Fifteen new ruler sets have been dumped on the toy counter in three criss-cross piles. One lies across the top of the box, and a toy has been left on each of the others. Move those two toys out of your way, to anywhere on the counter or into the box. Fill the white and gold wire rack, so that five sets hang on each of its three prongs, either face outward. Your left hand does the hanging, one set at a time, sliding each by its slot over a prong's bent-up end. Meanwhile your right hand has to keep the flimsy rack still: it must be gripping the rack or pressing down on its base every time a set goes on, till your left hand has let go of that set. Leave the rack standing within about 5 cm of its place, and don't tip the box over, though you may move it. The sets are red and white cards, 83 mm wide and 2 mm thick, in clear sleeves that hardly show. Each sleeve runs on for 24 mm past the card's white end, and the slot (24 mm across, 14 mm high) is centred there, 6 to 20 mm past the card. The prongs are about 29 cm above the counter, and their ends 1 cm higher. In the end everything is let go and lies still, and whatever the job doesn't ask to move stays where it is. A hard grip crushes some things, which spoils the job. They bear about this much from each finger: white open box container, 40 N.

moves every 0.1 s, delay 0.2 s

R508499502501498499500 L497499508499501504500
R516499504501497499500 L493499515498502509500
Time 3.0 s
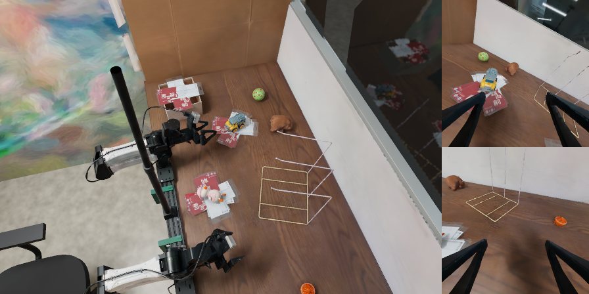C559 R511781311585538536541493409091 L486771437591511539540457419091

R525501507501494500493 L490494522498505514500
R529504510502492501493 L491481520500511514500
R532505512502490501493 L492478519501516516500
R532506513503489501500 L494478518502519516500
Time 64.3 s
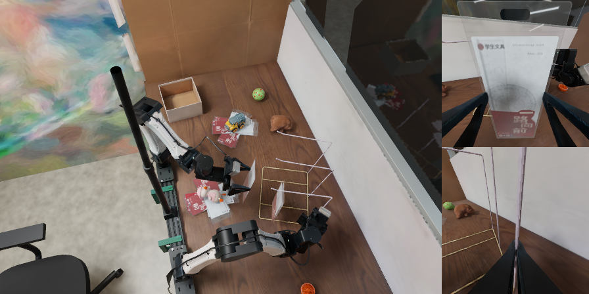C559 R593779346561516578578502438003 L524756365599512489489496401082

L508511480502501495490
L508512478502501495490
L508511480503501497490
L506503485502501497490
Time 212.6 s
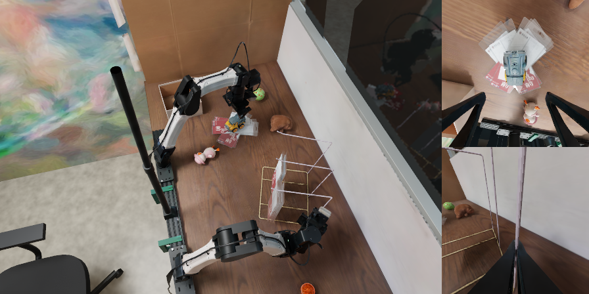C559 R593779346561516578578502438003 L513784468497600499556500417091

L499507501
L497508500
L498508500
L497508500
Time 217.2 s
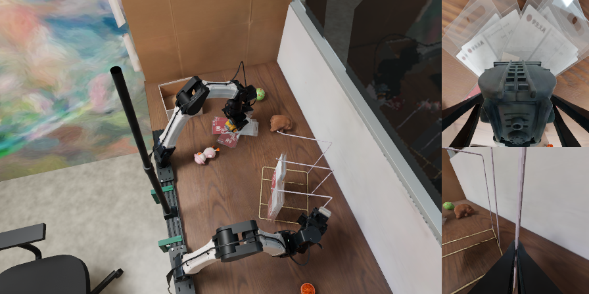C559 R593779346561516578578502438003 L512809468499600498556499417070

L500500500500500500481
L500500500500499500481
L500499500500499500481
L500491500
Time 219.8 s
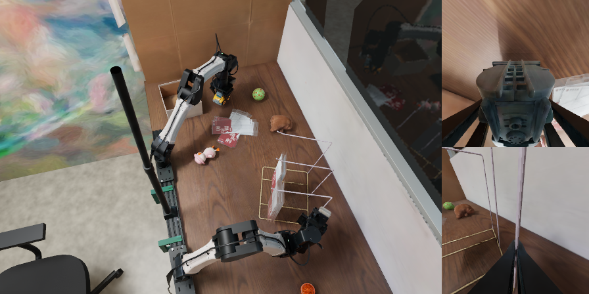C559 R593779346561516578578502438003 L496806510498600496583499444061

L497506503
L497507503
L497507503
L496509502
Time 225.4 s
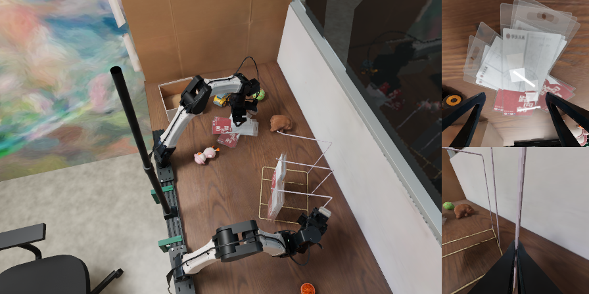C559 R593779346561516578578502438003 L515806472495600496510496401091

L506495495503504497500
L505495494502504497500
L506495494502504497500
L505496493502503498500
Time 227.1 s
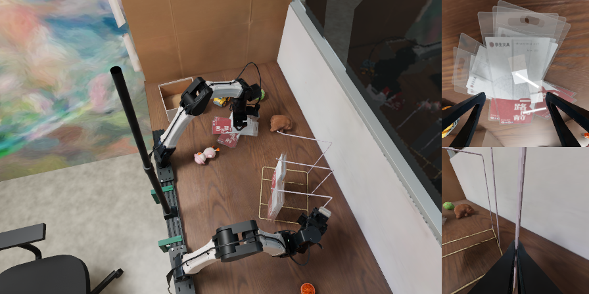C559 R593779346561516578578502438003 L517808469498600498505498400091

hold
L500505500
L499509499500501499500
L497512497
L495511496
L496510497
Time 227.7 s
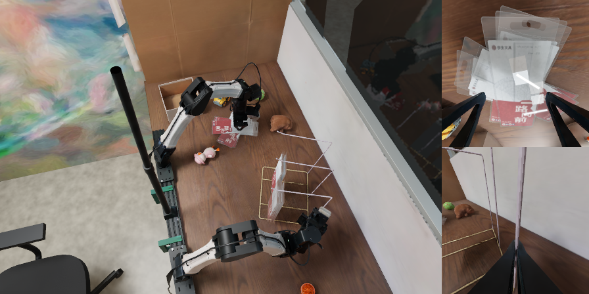C559 R593779346561516578578502438003 L518809470499600499504499400091

L498510498
L497510497
L497511497
L497513497
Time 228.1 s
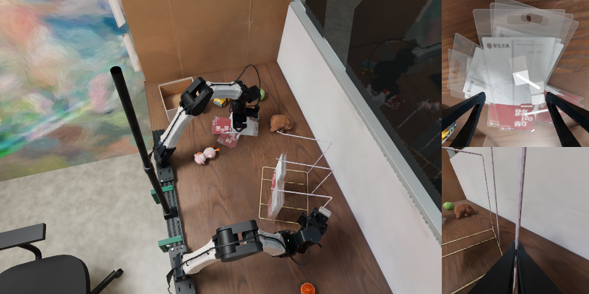C559 R593779346561516578578502438003 L517811469500600499504499400091

L497512497
L497510497
L496510497
L496510497498500502500
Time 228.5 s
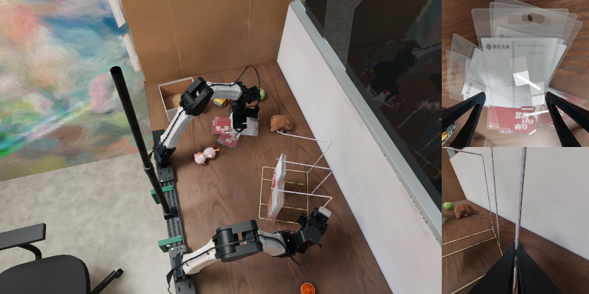C559 R593779346561516578578502438003 L517812470500600499504499400091

L496510496498500502500
L496510496498500502500
L497509497
L498507498
L498506499
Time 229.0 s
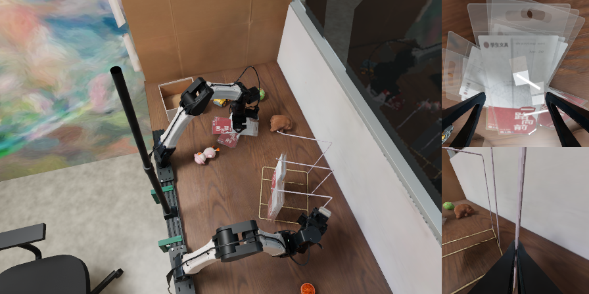C559 R593779346561516578578502438003 L517813469500600499504499400091

L498506499
L498506499
L498506499
L499505499
L499503499
L499503499
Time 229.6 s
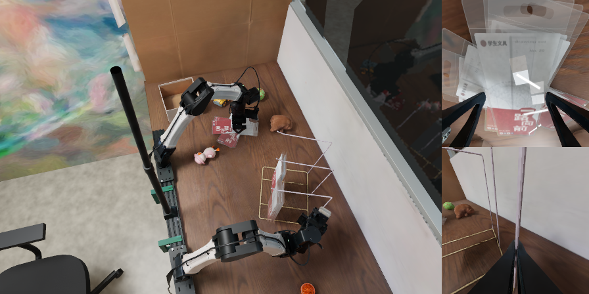C559 R593779346561516578578502438003 L517814469499600499504499400091

L499503499
L499502499
L499502499
L499502499
L499502499
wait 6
L499501500500500501483
L500501500500500501483
L500501499499500501491
L500501500500500500491
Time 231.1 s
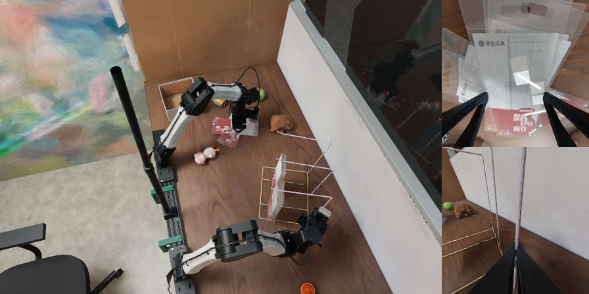C559 R593779346561516578578502438003 L517814469499600499504499400083

L501493500500500500491
L500485500
L501472500
L504460502
L510451500503501489490
L516443498505503479490
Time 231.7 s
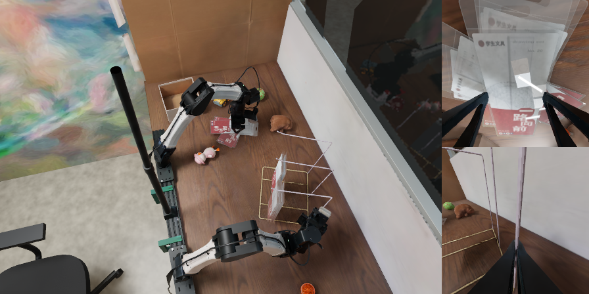C559 R593779346561516578578502438003 L514812467494600495504496400082

L516436489504504472490
L518429483503504468490
L519433477502504467490
L518441472501504468490
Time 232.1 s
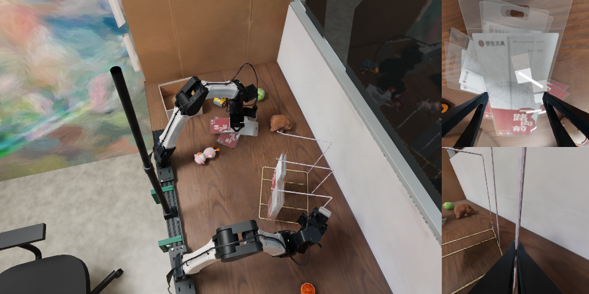C559 R593779346561516578578502438003 L515804465506600497502496400082

L517446467499504469490
L517447466499504469490
L516447465498503469490
L515448463497502469490
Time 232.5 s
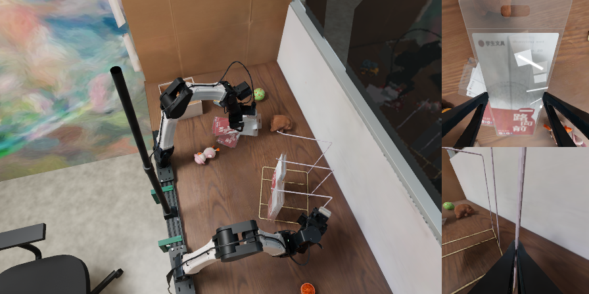C559 R593779346561516578578502438003 L521793456538593497495499400082

L514449462497501469490
L512450461496501469490
L511451461495501470490
L510453462495501471490
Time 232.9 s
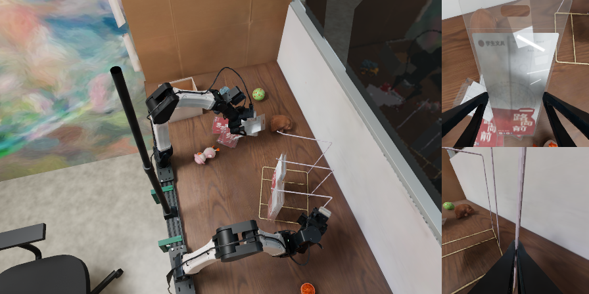C559 R593779346561516578578502438003 L526785444563577495492500400082

L509454462495501471490
L508456462494501471490
L508456464494501472490
L508458465494500473490
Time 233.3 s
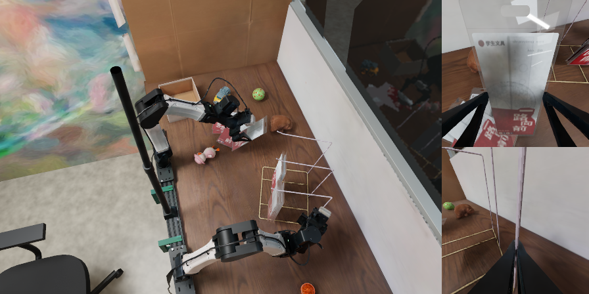C559 R593779346561516578578502438003 L530779434581559492490501401082

L508459467494500473490
L508461472494499474490
L505467485495497481490
L505476490495497485490
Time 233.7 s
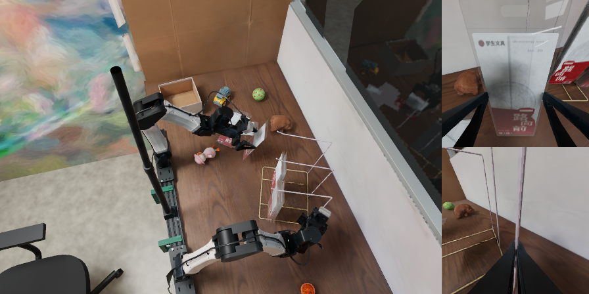C559 R593779346561516578578502438003 L534772420594532486484501401082

L507478492496497485490
L507477491496497485490
L506479493497497488490
L506479497497497490490
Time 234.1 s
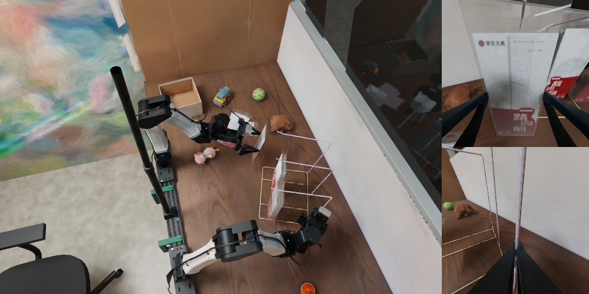C559 R593779346561516578578502438003 L537768414597516484484500401082

L507479500498497492490
L508479501498497492490
L509475501499498491490
L510472501499498490490
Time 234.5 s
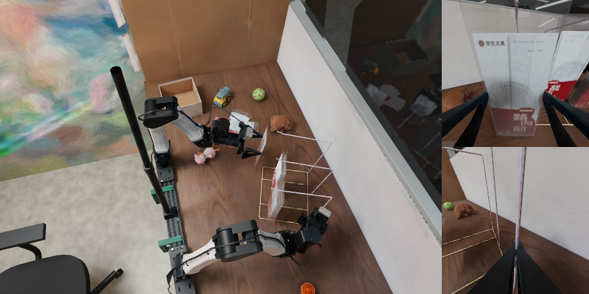C559 R593779346561516578578502438003 L539769411598511484484499401082

L510469501499498490490
L509467502499498490490
L508465503499498490490
L507464503499498490490
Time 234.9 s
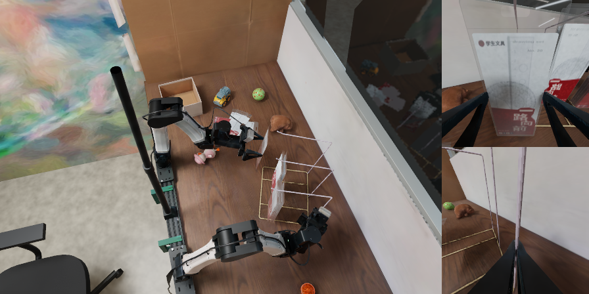C559 R593779346561516578578502438003 L540771410598511484484499401082

L506465503499498490490
L506465503499498490490
L506465503499498491490
L504470503500499492490
L501477502500499494490
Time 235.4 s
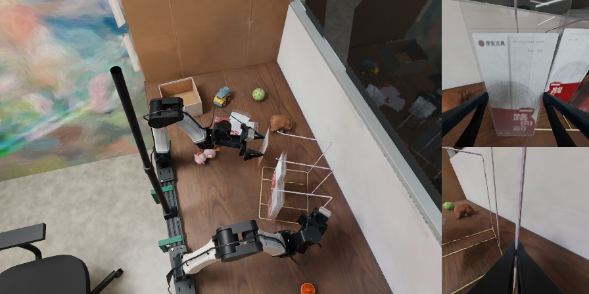C559 R593779346561516578578502438003 L542768411599507485486498401082

L499484501500500496490
L499490501
L500495501
hold
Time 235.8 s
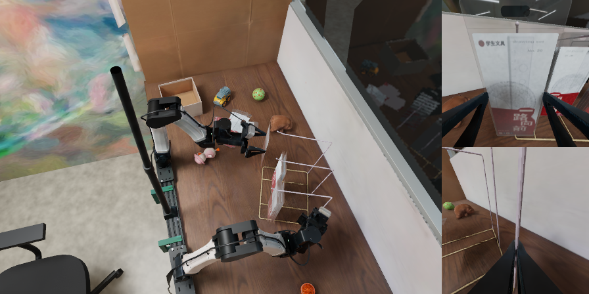C559 R593779346561516578578502438003 L542763411599503486486499401082

hold
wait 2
L504501498
L507502498
L509504498500499501490
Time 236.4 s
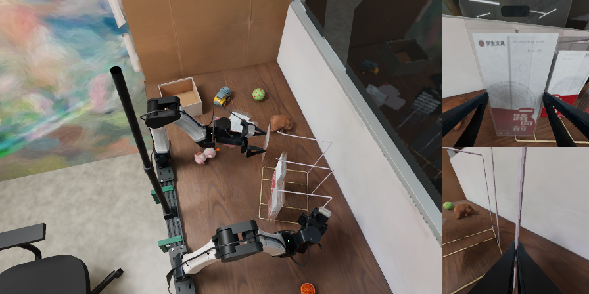C559 R593779346561516578578502438003 L542762411599502486486499401082

L510510499
L511514498500499503490
L511517499500499504490
L509515499500499504490
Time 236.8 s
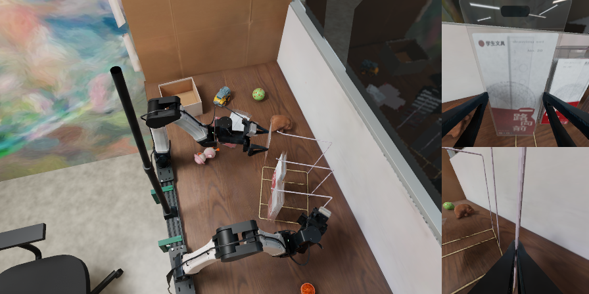C559 R593779346561516578578502438003 L544759411599499486486500401082

L506513499500499503490
L504514500500499503490
L504516500500499504490
L503515500500499503490
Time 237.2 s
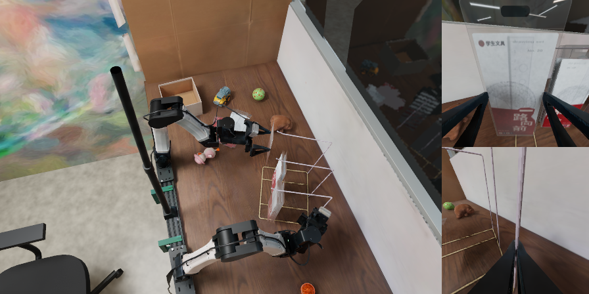C559 R593779346561516578578502438003 L546759410599499486486500401082

L503514500500499503490
L502511500
L501506500
L500503500
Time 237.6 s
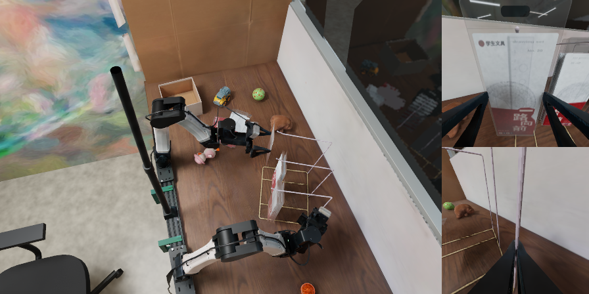C559 R593779346561516578578502438003 L547762410599502487487499401082

L500502500
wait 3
L502502499
L504503499
L505502499
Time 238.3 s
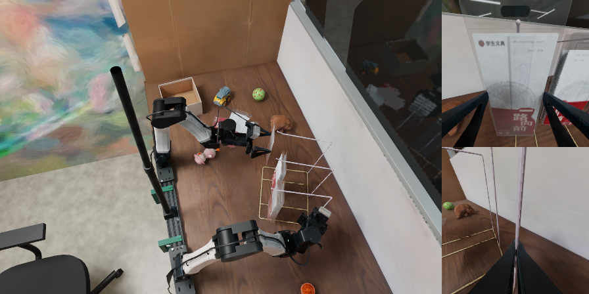C559 R593779346561516578578502438003 L547763410599502487487499401082

L506498499
L507495499
L507496498
L508499499
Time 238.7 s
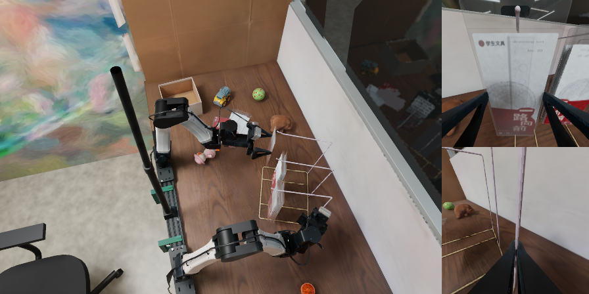C559 R593779346561516578578502438003 L549764410599503487487499401082

L509501499
L512503498
L513505498
L515505497
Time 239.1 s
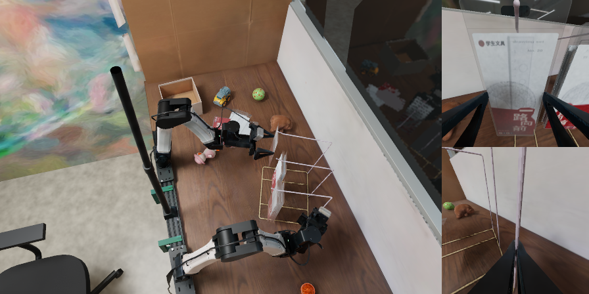C559 R593779346561516578578502438003 L551765409599503487487499401082

L516504498
L511502499
L510500499
L510499499
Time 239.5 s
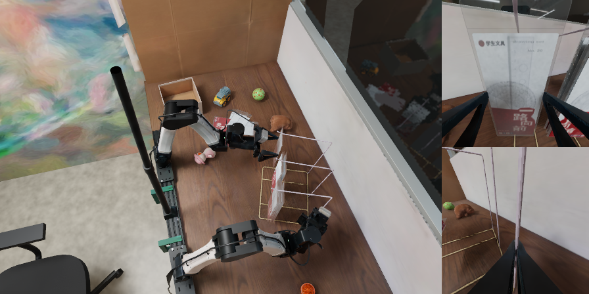C559 R593779346561516578578502438003 L556767408599503487487499401082

L511500498
L507500499
L506500499
L507501499
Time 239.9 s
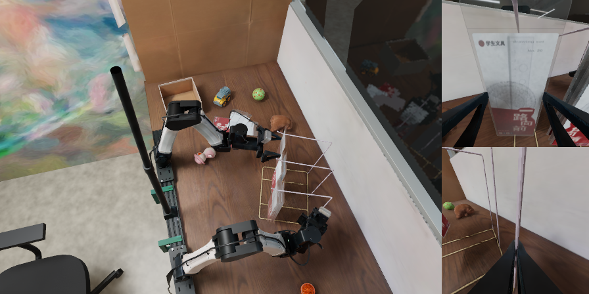C559 R593779346561516578578502438003 L559767408599502487487499401082

L509502499
L509503499
L507502500
L504501500
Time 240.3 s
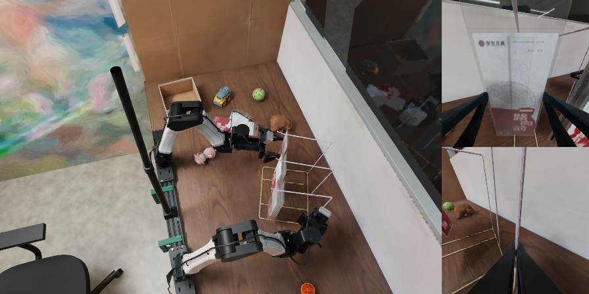C559 R593779346561516578578502438003 L561767407599502487487499401083

L502501500
hold
hold
hold
hold
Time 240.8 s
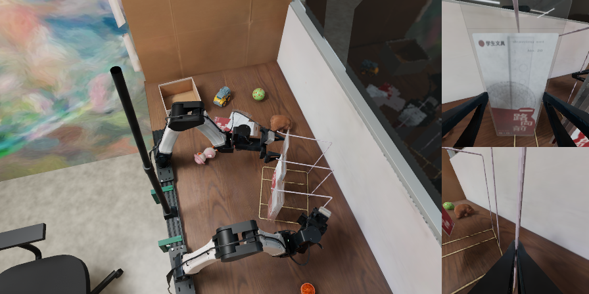C559 R593779346561516578578502438003 L562768407599502487487499401083

hold
hold
L500501500500500500514
L500501500500500500509
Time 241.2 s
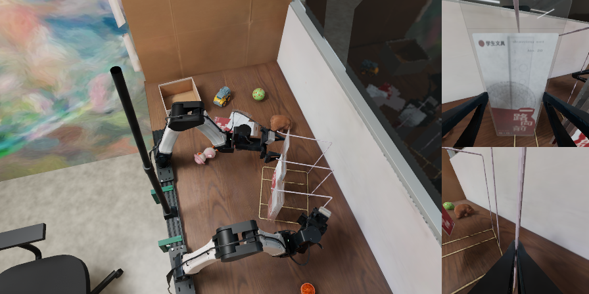C559 R593779346561516578578502438003 L562768407599502487487499401083

L500501500500500500507
hold
L491501501
L482501502
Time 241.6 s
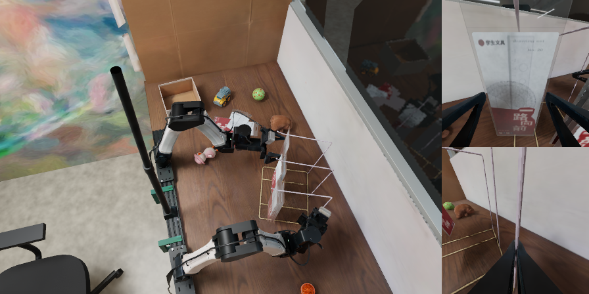C559 R593779346561516578578502438003 L562768407599502487487499401091

L469502504
L459499505
L458491509500497502500
L461491512501495505500
L467497521501490511500
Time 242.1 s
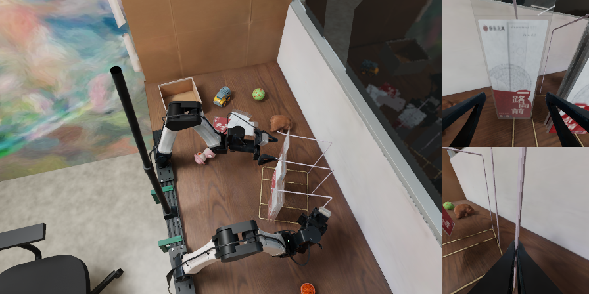C559 R593779346561516578578502438003 L552771407599506487487499401091

L472501528501486514500
L475502534501483515500
L477502537501482515500
L479502538500481514500
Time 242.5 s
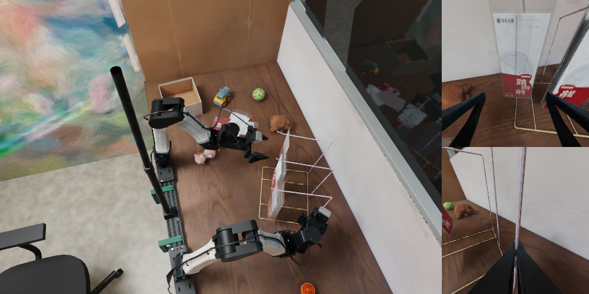C559 R593779346561516578578502438003 L544774412597526497497498400091

L483496539499481512500
L487491539497480511500
L488490539496480510500
L488491539495480510500
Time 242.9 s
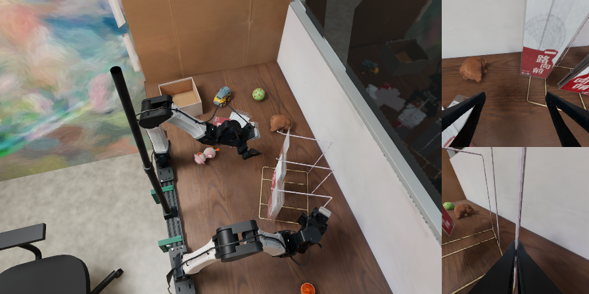C559 R593779346561516578578502438003 L536781422586550513514501401091

L488493539495481510500
L489494539494481510500
L489498538493481511500
L489504537492481512500
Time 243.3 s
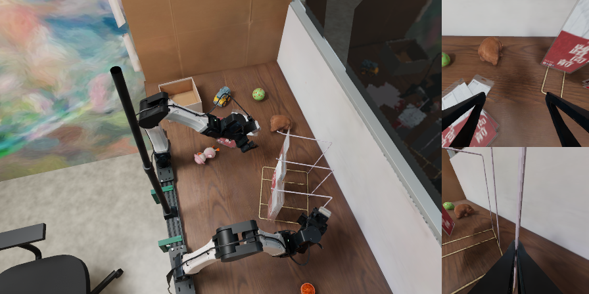C559 R593779346561516578578502438003 L532782432571566525532501405091

L489509536491481513500
L489510536490481513500
L490509536490481512500
L490510535489481511500
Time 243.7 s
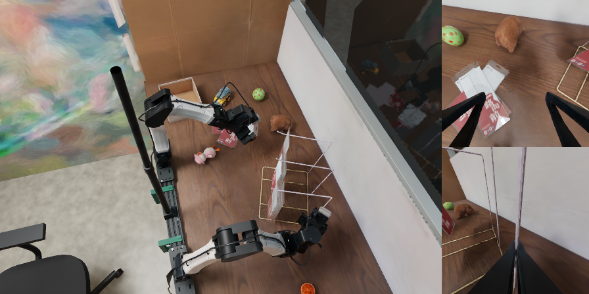C559 R593779346561516578578502438003 L527786443551581530548502412091

L490511533488481511500
L489512531487482511500
L490513529486482510500
L491514528485482509500
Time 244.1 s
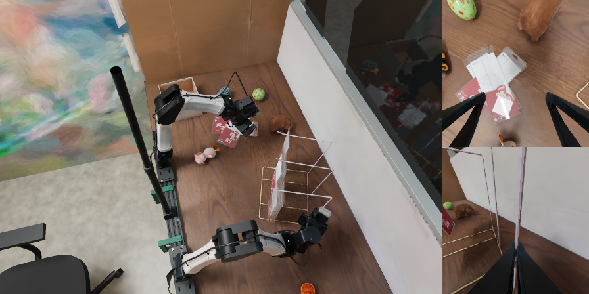C559 R593779346561516578578502438003 L523790452532590529562503422091

L491515528484482509500
L491516526483482509500
L492517525483482508500
L493518522484483506500
